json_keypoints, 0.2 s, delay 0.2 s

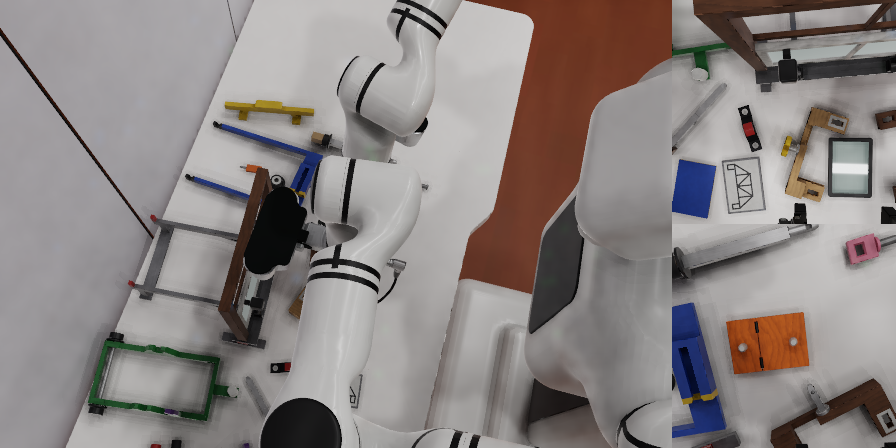R 304 -60 62, 4 14 -99, -96 27 0, 59. L 275 35 119, 0 0 -100, -1 -100 0, 62. Camera 227 260 949, 11 -36 -93, -96 -29 0
{"right": {"points": [299.7, -77.5, 180.5, 342.3, -70.8, 61.8, 266.3, -49.7, 61.9]}, "left": {"points": [275.1, 34.8, 239.3, 274.5, -5.9, 119.2, 275.5, 76.1, 119.5]}}

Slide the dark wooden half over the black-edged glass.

{"right": {"points": [309.8, -97.2, 187.1, 349.6, -75.6, 69.0, 270.0, -75.5, 69.1]}, "left": {"points": [267.9, 17.5, 208.5, 267.7, -23.1, 88.3, 267.9, 58.9, 88.6]}}
